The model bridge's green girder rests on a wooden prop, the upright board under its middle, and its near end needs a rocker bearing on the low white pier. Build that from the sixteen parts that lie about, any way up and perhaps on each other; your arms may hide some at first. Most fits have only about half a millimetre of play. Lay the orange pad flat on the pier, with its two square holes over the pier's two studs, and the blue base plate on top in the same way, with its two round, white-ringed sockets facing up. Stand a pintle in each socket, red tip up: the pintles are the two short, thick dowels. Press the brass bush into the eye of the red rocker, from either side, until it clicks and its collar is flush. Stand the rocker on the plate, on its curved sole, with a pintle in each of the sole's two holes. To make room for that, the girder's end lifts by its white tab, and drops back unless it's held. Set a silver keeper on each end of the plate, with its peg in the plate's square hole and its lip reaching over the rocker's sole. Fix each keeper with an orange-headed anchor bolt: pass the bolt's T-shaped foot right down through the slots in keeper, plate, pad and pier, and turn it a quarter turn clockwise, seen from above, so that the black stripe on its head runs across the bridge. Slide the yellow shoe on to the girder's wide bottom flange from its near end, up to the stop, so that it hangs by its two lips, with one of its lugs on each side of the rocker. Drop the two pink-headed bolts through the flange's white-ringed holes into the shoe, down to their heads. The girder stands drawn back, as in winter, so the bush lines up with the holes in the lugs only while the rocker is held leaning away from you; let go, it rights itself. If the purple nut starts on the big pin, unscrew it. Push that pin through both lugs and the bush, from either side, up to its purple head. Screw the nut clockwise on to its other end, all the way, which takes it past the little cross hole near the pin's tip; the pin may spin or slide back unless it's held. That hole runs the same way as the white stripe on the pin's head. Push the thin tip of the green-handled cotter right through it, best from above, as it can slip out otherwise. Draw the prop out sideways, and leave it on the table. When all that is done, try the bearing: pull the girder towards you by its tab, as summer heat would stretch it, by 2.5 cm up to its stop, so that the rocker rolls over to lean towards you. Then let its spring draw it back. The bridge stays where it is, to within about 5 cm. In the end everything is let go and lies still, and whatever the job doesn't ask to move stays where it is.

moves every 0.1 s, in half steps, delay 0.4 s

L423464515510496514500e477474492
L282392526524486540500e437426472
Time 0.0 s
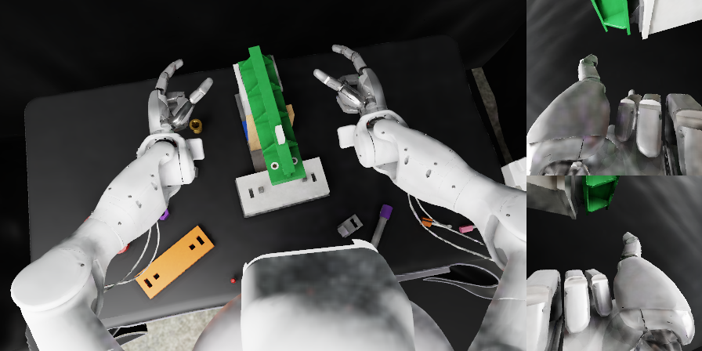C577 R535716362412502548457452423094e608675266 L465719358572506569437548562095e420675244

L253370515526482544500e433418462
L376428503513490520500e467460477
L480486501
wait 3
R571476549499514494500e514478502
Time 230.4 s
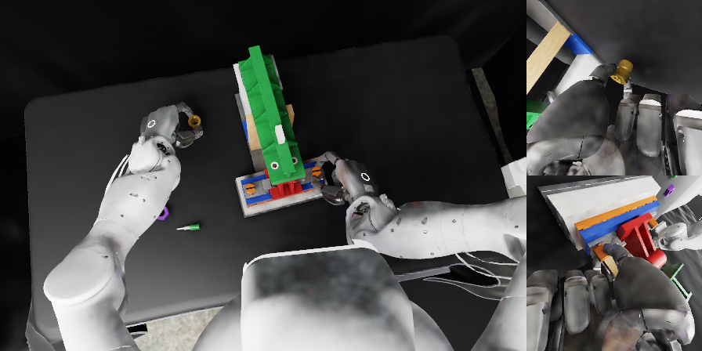C577 R533752312442577528458501409017e612666267 L457763348542586527446500584025e429685245

hold
L511504492499500494490e499506494
L545514468496498475490e497520481
L582520442491494452490e494536463
L601512422490490436490e493548442
L602494414489486426490e491552428
L586470416490480422490e490550418
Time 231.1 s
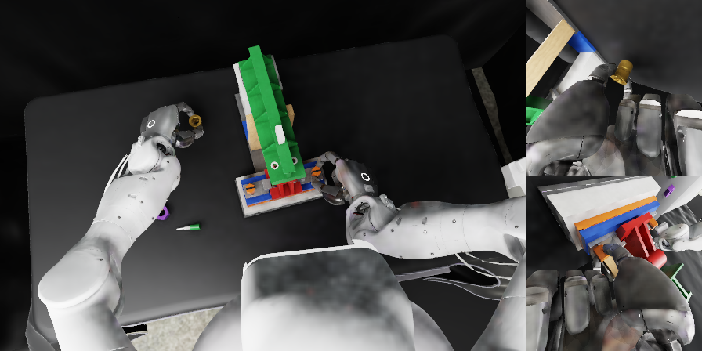C577 R533752312442577528458501409017e612666267 L459762346547584527446503584025e427685243

L558450424491476424490e490544407
L526436435495474428504e490534407
L502434446495472437500e491522414
L486440457498476449500e491514426
L480454471499482464500e495508443
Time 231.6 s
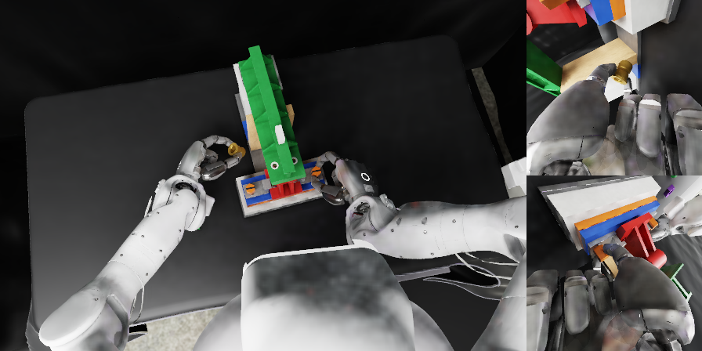C577 R533752312442577528458501409017e612666267 L485758326586541531452545575024e425697226

L487472482499488480500e497502465
L495492491499496494500e498500486
hold
hold
hold
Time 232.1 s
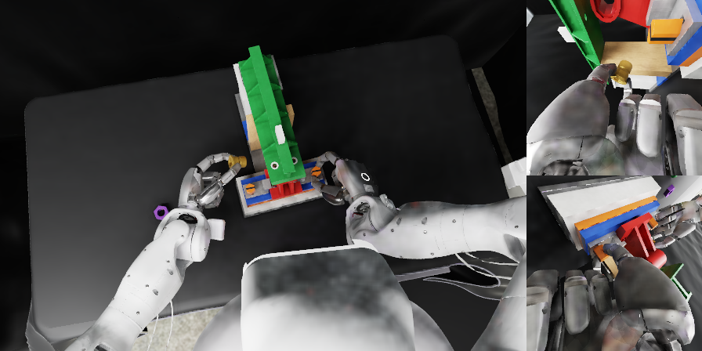C577 R533752312442577528458501409017e612666267 L484742316588499548464567565024e423702207

hold
L540488478497494477500e519516483
L601462436493480438500e555542446
L598460430490476436500e562544437
L544482466492488471500e533520467
L507498495
hold
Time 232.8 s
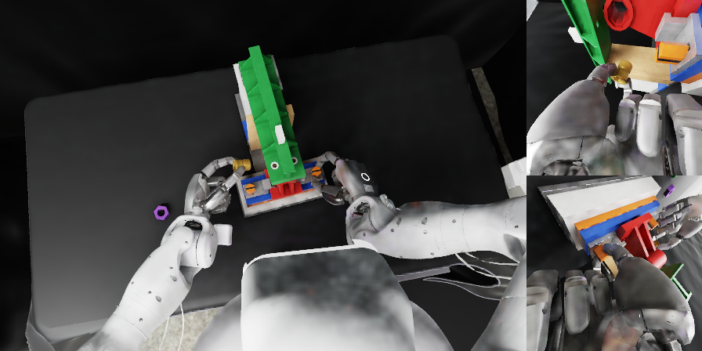C577 R533752312442577528458501409017e612666267 L491738311583485554473573562024e425704203

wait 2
L502500500
L506502501
L508502499
L506500499
L506500501
L506500501500498502500
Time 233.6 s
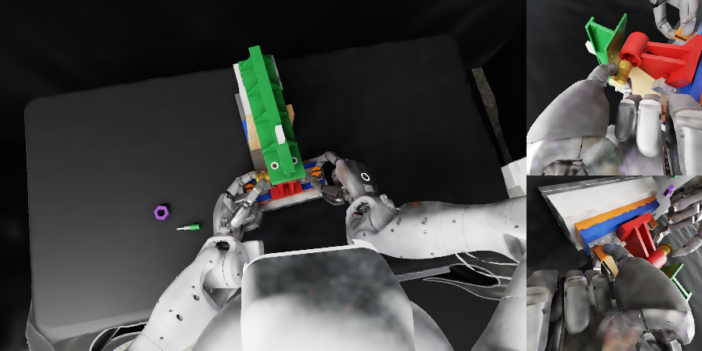C577 R533752312442577528458501409017e612666267 L500734304574471561484580557024e432709196

hold
hold
hold
hold
L500500498
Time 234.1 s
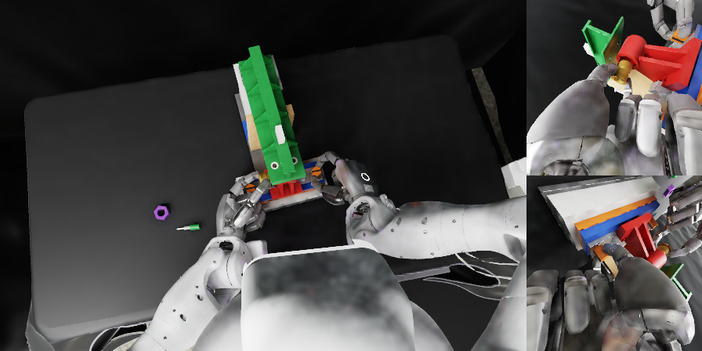C577 R533752312442577528458501409017e612666267 L501735304574472562483580557024e433709196

hold
L502500500
L504500501
hold
L504500501
L504500501
L504500501
L504502503
L504502503
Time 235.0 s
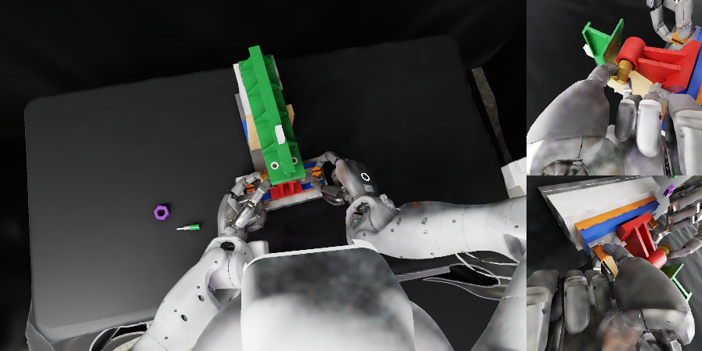C577 R533752312442577528458501409017e612666267 L502734304574472562483580557024e434710196

L506500501
L506500501
L506500501
L506500501
L506500501
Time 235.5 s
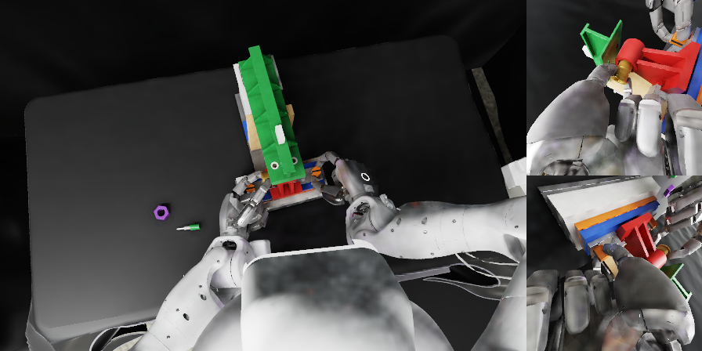C577 R533752312442577528458501409017e612666267 L503735305574472562483580557024e434710197

L506500501
L508500503
L506500503
hold
hold
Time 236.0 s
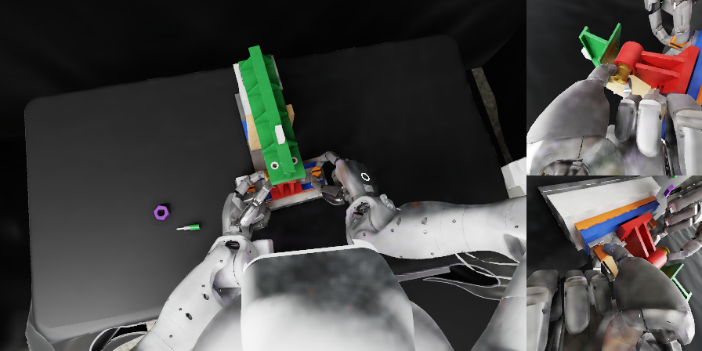C577 R533752312442577528458501409017e612666267 L505734305574472562483580557024e435710197

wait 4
L500500500500500500517
L500500500500500500517
L500500500500500500508
hold
hold
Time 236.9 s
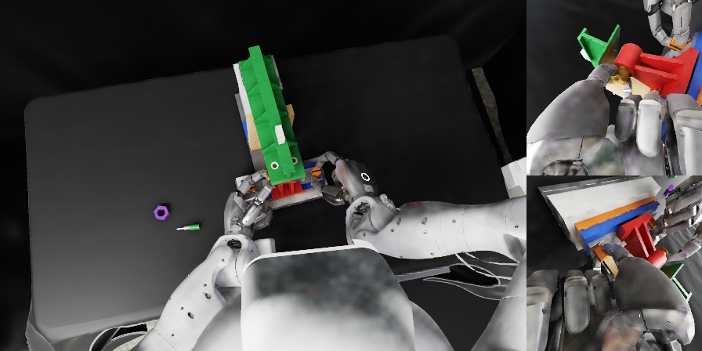C577 R533752312442577528458501409017e612666267 L505734305574472562483580557026e436711198

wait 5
L490500498
L480500499
L484500500
L484500500
L482500499
L482500499
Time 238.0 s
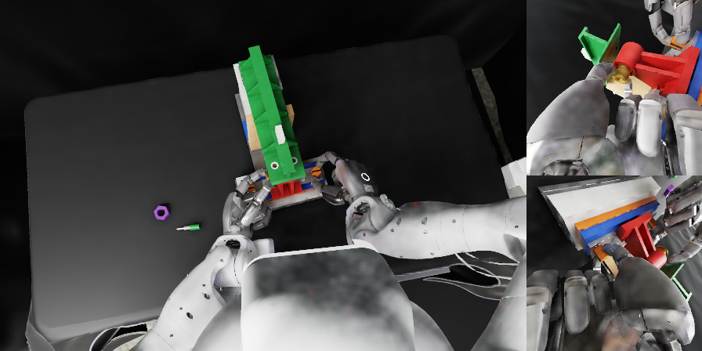C577 R533752312442577528458501409017e612666267 L504734305574472562482580557035e435710198

L490500500
L498500500500500500474
L500500500500500500474
L500500500500500500493
hold
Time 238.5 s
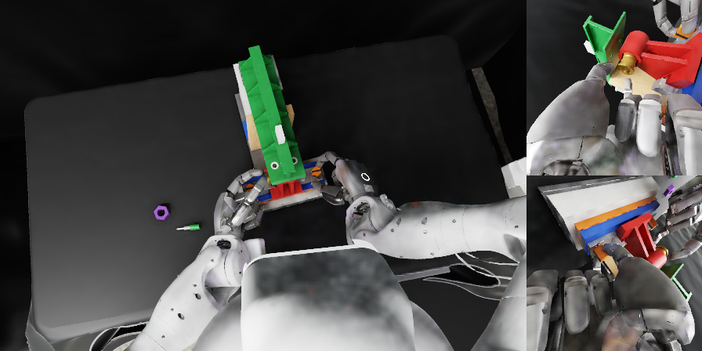C577 R533752312442577528458501409017e612666267 L500734305574472562482580557035e433709197

hold
hold
hold
L504500501
L510500502
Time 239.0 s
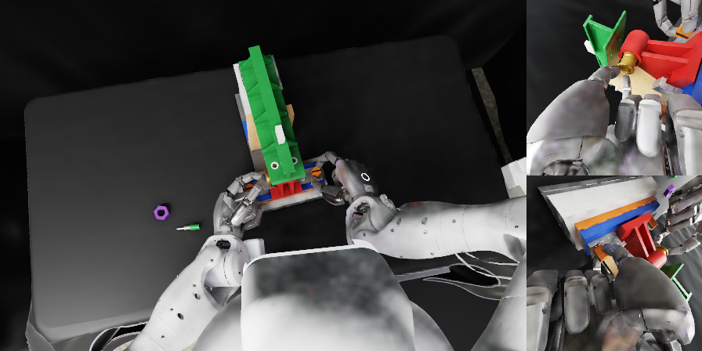C577 R533752312442577528458501409017e612666267 L500734305574472562482580557010e433709197

L512500504
L512500504
L506500501
L506500501
L510500503
L508500503
L500502500
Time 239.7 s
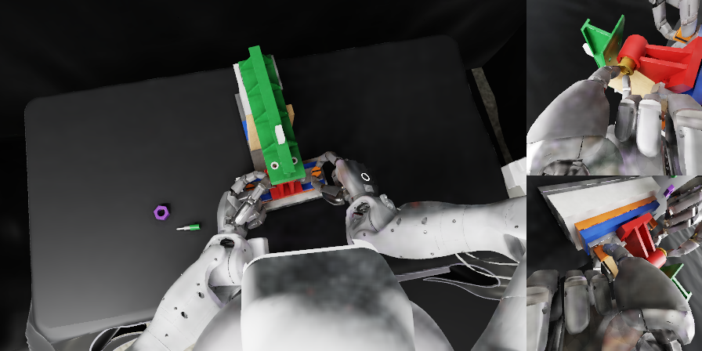C577 R533752312442577528458501409017e612666267 L502734306574472562482580557010e434710197

L494502497
L492502497
hold
L502500500
L506500501498500498500
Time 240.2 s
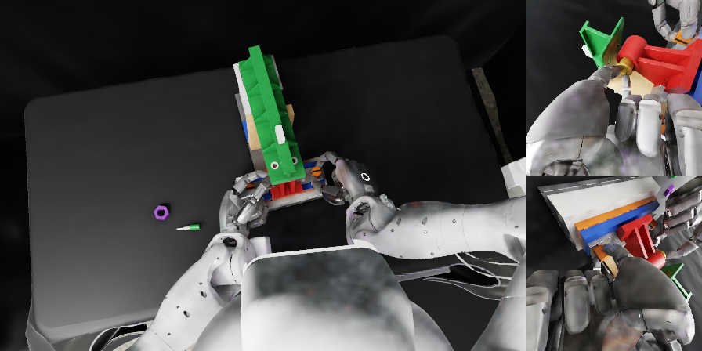C577 R533752312442577528458501409017e612666267 L503734306573472562482580557010e435710198

L504500501
L504500501494500499500
L506500503488500498500
L504502503492500499500
L504502501494500499500
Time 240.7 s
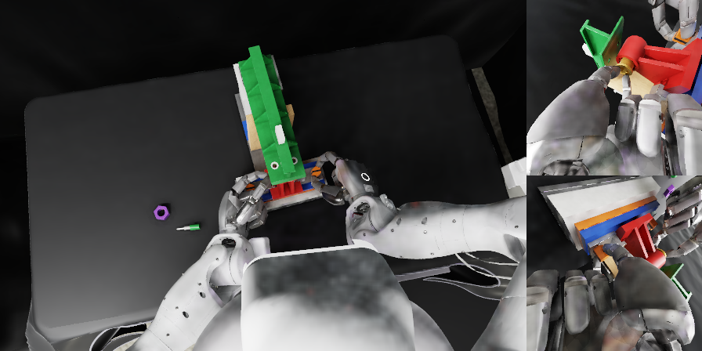C577 R533752312442577528458501409017e612666267 L502734306573472562483580557010e434710198

L506502501490500497500
L506502501492500497500
L506500501500500500500
L506498501504500501500
L504498501
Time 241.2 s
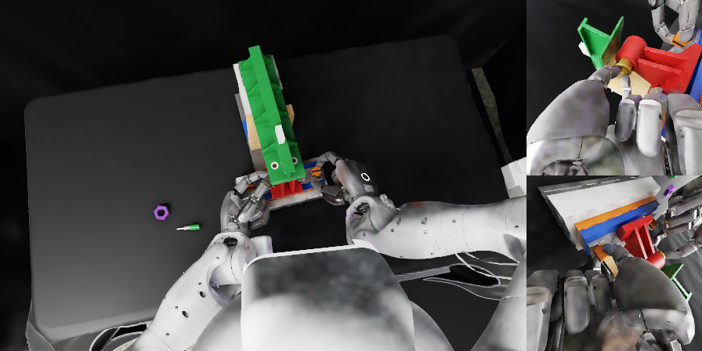C577 R533752312442577528458501409017e612666267 L504734306573475564484585551010e434710198

hold
hold
hold
L504500501510500503500
L506500503517500505500
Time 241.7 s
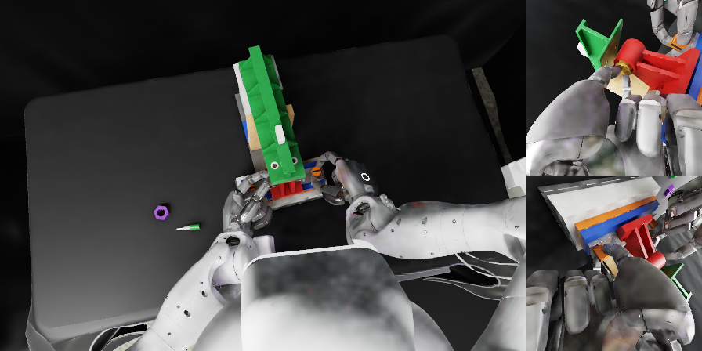C577 R533752312442577528458501409017e612666267 L505734307573475564485585550010e435710198

L508500503510500502500
L508500501
L508500501
L508500501
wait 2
L496502499
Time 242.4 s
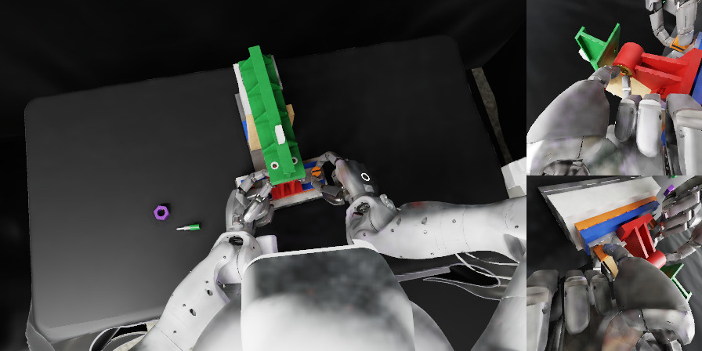C577 R533752312442577528458501409017e612666267 L506734307573472562483581557010e437711199

L492502499
L492502499
L494500499
L492500497
L492500497
L492500499
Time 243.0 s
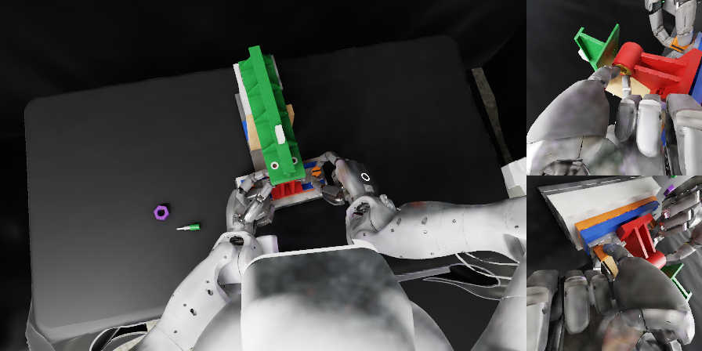C577 R533752312442577528458501409017e612666267 L506734307573472562483581557010e437711199

L492500499
L492500499
L492500499
L492500497
L494500497
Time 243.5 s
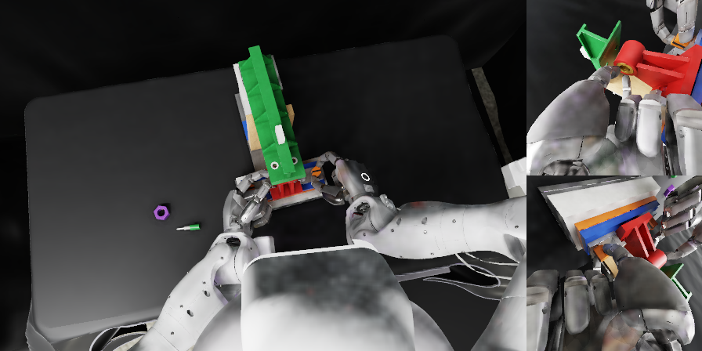C577 R533752312442577528458501409017e612666267 L505734307573472562483581557010e436711198

hold
hold
hold
hold
R500500500500500500516
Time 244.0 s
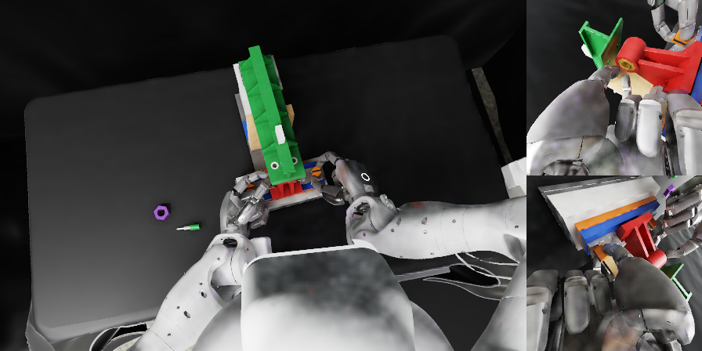C577 R533752312442577528458501409017e612666267 L503734306573472562483581556010e435710198

R500500500500500500516
R500500500502500500508
R498496502
hold
hold
hold
